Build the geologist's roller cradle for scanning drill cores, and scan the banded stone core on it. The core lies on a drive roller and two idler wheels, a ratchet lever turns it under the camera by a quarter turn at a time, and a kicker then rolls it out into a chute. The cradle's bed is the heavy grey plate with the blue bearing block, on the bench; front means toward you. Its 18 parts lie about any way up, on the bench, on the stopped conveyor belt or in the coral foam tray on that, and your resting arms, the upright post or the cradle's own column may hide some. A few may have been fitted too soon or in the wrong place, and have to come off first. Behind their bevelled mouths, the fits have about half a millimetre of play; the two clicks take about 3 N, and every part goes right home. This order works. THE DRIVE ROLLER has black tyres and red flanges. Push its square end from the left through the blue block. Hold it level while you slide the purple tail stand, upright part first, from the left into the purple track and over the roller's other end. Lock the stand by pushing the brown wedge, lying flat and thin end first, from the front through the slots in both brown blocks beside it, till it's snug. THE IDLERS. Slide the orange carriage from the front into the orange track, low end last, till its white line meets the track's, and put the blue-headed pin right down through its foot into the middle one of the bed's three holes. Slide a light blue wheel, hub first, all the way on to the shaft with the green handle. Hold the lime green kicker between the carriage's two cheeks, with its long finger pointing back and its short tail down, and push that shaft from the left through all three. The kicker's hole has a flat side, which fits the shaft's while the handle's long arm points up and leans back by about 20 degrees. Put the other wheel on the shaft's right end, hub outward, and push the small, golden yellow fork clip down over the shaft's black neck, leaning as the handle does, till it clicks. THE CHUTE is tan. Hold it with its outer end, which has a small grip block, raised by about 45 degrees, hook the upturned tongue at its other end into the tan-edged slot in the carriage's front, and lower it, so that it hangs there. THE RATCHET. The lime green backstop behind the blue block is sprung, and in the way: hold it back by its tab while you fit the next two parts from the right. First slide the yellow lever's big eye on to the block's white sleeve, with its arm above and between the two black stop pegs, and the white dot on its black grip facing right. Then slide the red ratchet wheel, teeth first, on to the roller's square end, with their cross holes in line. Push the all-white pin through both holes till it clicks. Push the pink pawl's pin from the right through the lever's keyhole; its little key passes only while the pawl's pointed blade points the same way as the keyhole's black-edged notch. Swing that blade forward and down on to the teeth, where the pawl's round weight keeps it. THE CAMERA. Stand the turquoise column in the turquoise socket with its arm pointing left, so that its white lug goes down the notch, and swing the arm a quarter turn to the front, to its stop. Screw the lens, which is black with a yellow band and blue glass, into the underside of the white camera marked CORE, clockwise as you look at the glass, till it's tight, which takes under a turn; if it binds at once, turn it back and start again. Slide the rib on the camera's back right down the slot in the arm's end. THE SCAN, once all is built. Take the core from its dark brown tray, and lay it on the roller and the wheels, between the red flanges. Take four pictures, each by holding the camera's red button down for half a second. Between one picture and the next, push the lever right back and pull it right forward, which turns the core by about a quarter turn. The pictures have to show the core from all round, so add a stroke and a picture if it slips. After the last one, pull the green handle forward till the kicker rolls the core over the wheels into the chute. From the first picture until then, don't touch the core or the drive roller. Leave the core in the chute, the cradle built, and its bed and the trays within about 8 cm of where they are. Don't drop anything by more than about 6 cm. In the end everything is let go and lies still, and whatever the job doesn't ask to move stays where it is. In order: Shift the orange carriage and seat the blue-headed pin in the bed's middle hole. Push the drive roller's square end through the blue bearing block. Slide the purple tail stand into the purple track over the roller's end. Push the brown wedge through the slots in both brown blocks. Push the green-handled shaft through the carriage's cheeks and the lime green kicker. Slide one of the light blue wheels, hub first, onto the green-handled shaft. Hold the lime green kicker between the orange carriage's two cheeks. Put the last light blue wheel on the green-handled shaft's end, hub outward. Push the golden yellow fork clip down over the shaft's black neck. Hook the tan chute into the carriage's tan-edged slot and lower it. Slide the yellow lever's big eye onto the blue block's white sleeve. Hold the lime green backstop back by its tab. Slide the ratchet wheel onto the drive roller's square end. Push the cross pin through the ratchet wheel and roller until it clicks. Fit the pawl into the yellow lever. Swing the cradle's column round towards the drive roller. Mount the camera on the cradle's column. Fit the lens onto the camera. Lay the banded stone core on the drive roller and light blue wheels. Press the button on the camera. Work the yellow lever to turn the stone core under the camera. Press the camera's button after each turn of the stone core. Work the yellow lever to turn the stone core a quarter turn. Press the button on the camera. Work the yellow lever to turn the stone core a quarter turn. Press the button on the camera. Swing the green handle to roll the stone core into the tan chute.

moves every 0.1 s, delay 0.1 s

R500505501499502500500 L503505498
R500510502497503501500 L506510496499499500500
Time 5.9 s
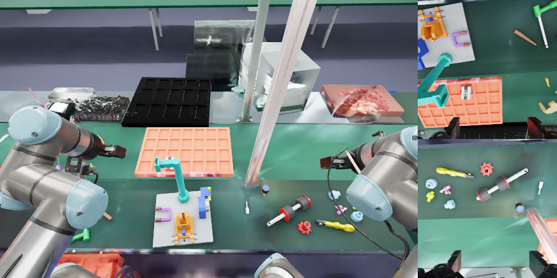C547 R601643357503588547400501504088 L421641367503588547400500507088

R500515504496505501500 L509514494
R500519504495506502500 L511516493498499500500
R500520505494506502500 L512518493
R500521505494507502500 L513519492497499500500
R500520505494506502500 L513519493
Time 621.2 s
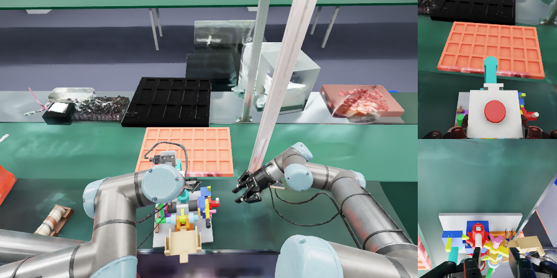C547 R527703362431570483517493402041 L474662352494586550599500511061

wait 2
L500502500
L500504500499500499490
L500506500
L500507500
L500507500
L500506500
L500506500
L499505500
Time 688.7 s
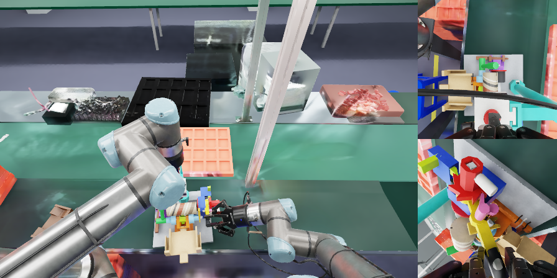C547 R498713341412548506530563428030 L473663354500600500490500600001

R500505497503498500500
R500503498 L500503500
R500502499 L500503500
L500503500
L500503500
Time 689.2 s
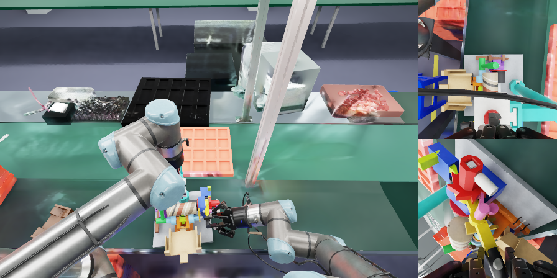C547 R498714341412548506530565430030 L473664354500600500490500600001

L500504500
L500504500
L500504500
L500504500
L500504500
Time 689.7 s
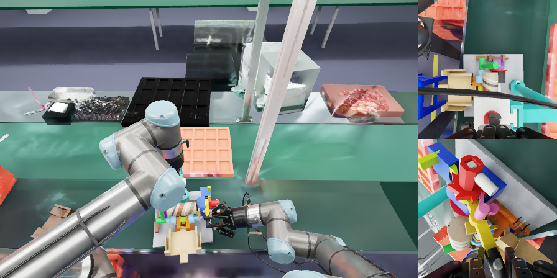C547 R498714341412548506530565430030 L473665354500600500490500600001

L500504500
L500504500
L500503500
L499503500
L499503500
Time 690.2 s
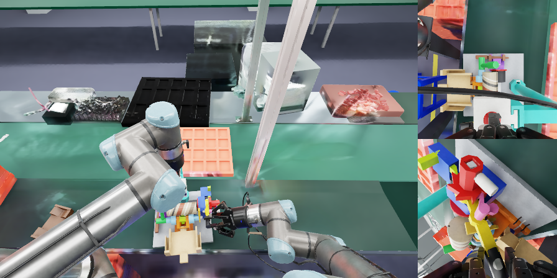C547 R498714341412548506530565430030 L474665354501600500490500600000

L499502500
L499502500
L499502500
L499502500
L499502500
L499502500
L499502500
L499502500
L499502500
L499502500
L499502499
L499502499
L499502500
L499502500
L499502500
R500496502496503500500 L499498500
R500491505492506501500 L499493500
R500486508489508501500 L499489500
R500483510488509502500 L500486500
R499481512487510502500 L500489500
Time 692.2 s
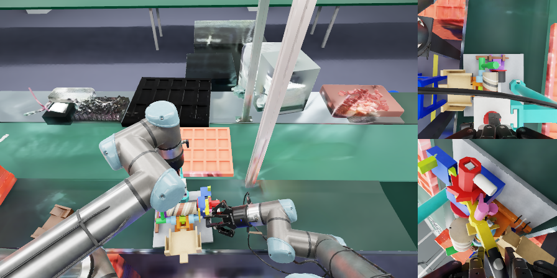C547 R498712342413548507527560425030 L473664354501600500490500600000

R499481514486510502500 L500492500
R499480515486511502500 L500495500
R499481515486510502500 L500497500
R499482517486510503500
R499483518486510503500
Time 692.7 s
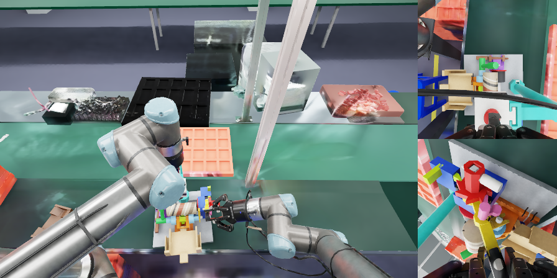C547 R498707346413548509517548414030 L473662354500600500490500600001

R498484519486511503500
R498485518486510503500
R498486519486511503500
R499487520486511503500
R499488522486511503500
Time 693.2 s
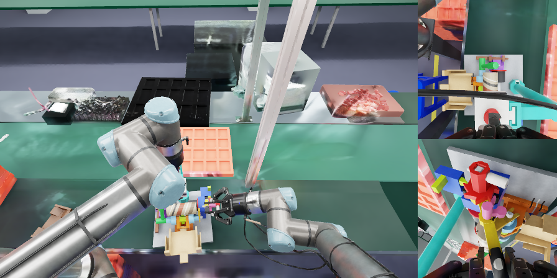C547 R497702352413547512505534406030 L473662354500600500490500600001

R499489521486510503500
R498491522486510503500
R498492522486510503500
R498493523486511504500
R498494522486510503500
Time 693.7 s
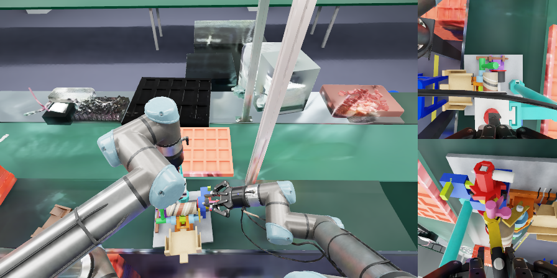C547 R497699358413547514495521402030 L473662354500600500490500600001

R499496523486510504500
R498497523486510504500
R499498524486511504500
R498499523486510504500
R498500523486510504500
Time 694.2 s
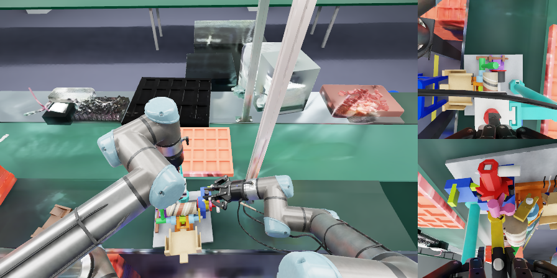C547 R496698366413547517483504402030 L473662354500600500490500600001

R498502523486510504500
R498503524486511504500
R499504523486510504500
R499505523486510504500
R499507522486510504500
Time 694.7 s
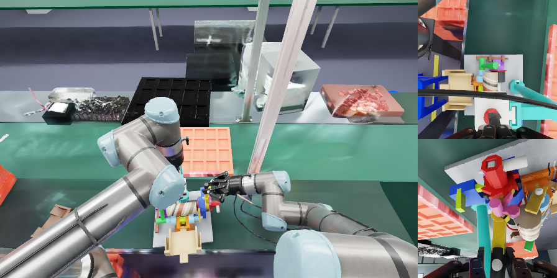C547 R495699372413546519474490404030 L473662354500600500490500600001

R499508522486510504500
R498508521486510504500
R498510521486510504500
R498511520486510505500
R499513520486511505500
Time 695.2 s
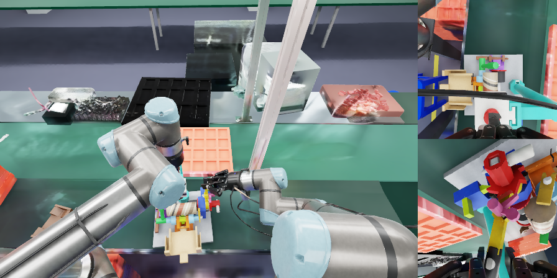C547 R495702378414546521465475410030 L473662354500600500490500600001

R499512519487510505500
R499514518486510505500
R499515518486510505500
R499516517486510505500
R499516516486510505500
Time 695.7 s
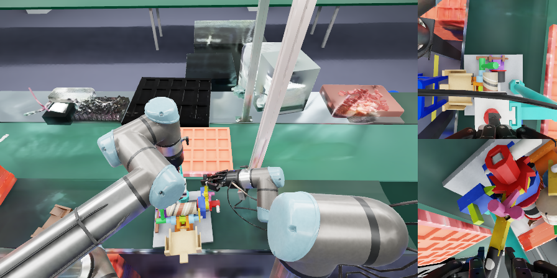C547 R494707384414546524456459420030 L473662354500600500490500600001

R499508508494505502500
R500499500501500500500
R500491492507495497500
R500487489510493496500
R501485485512491496500
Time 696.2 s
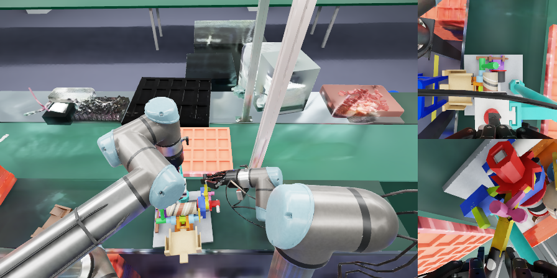C547 R494707384414546524456460420030 L473662354500600500490500600001

R501485483513490496500
R502485481514490496500
R501486481514490496500
R501487480514490496500
R501488479514490496500
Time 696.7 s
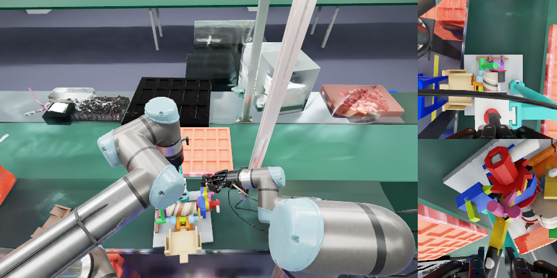C547 R495703380414546522463472412030 L473662354500600500490500600001

R501488478515490496500
R501489479514490496500
R501491478514490496500
R501492477514490496500
R501493475515489496500
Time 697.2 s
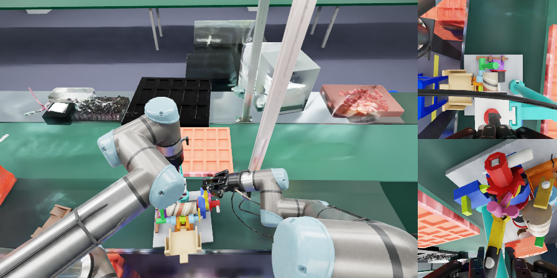C547 R495700374414547520471487405030 L473662354500600500490500600001

R501495476514490497500
R500496475514489497500
R500498475514489497500
R500499474514489497500
R500500475513490497500
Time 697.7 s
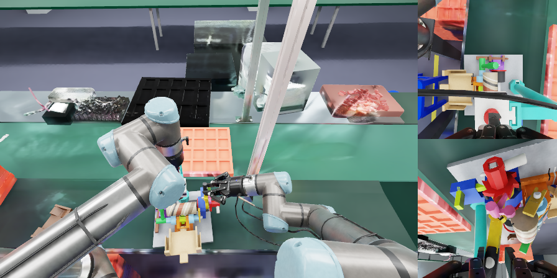C547 R496698367413547517482503402030 L473662354500600500490500600001

R501501476514490497500
R501502476514490497500
R502503476515490497500
R501504477514490497500
R501506477514490497500
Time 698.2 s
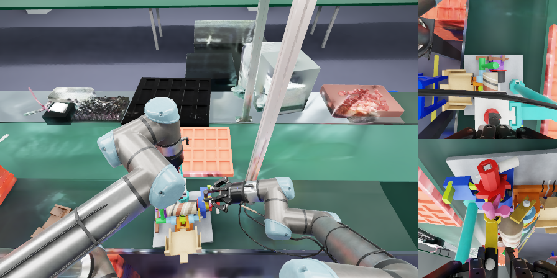C547 R496699360413547515493518402030 L473662354500600500490500600001

R501507477514490497500
R501509477515489497500
R502509479514490497500
R502510479515490497500
R502511480515490497500
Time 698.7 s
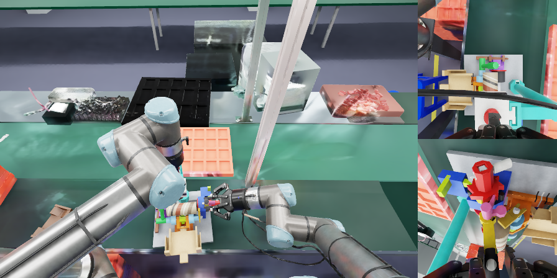C547 R497701353413547512504532405030 L473662354500600500490500600001

R502513480515489497500
R501513481514490498500
R501514482514490498500
R501514483514490498500
R501514485513490498500
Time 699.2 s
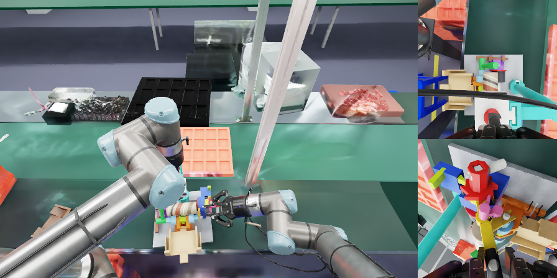C547 R498705347413548510515546412030 L473662354500600500490500600001

R501514486512491498500
R501513488511492498500
R501513489510493499500 L500501500
R501512491509494499500
R501512492508494499500 L500502500
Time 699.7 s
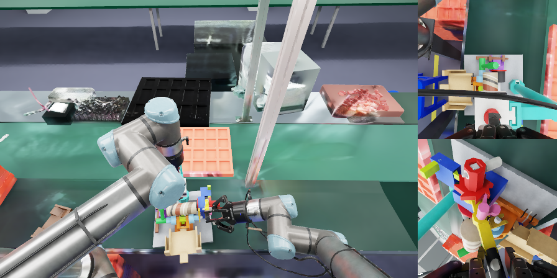C547 R498709343412548508524557421030 L473662354500600500490500600001

R501511493508495499500 L500503500
R501510494507495499500 L500503500
R501509495506496499500 L500503500
R501508496506496499500 L500502500
R500507496505496499500 L500502500
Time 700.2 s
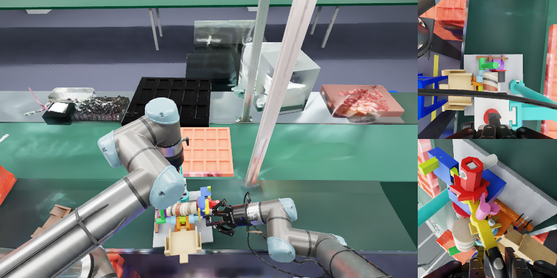C547 R498712342412548507528561426030 L474663354500600500490500600001

R500507496505497500500
R500506497504497500500 L499502500
R500505497503498500500
R501503498 L500502500
R501502499 L500503500
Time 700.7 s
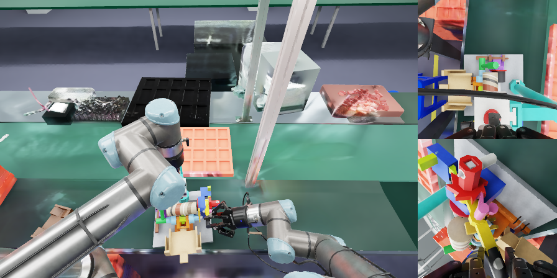C547 R498714341412548506530565430030 L473663354500600500490500600001

R501502499 L500503500
L500504500
L500504500
L500504500
L500504500
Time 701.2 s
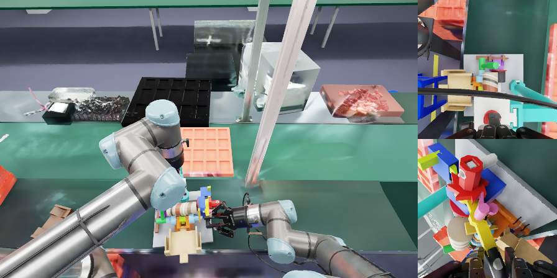C547 R498714341412548506530565430030 L474664354500600500490500600001

L500504500
L500504500
L499504500
L499504500
L499504500
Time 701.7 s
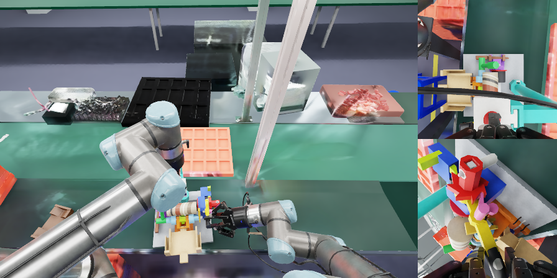C547 R498714341412548506530565430030 L474665354501600500490500600001

L499503500
L499503500
L499502500
L499502499
L499502499
L499502499
L499502500
L499502500
L499502500
L499502500
L499502500
L499502500
L499502500
L499502500
L499502500
L499502500
L499502500
R500496502496503500500 L499498500
R500491505492505501500 L499493500
R500485508489508501500 L499489500
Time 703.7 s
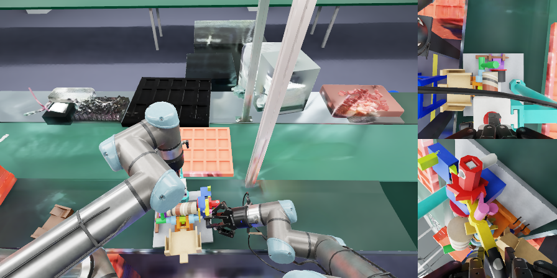C547 R498713341412548506529563428030 L473665354501600500490500600000

R499482510488509502500 L500486500
R499481513487510502500 L500489500
R498480514486510502500 L500492500
R498480516486511502500 L500495500
R498481516487510502500 L500498500
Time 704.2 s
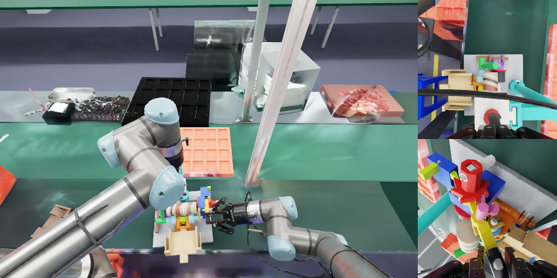C547 R498708345413548509520552417030 L473662354501600500490500600001

R499482517486510503500
R499483518486511503500
R499483519486511503500
R498484519486510503500
R498485520486510503500
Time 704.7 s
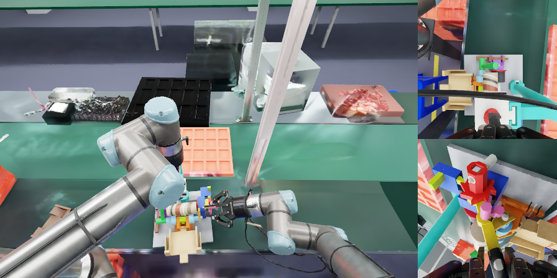C547 R498703350413547511510539409030 L473662354500600500490500600001

R498487521486510503500
R498487522486511503500
R498489521486510503500
R498490522486511503500
R498491522486511503500
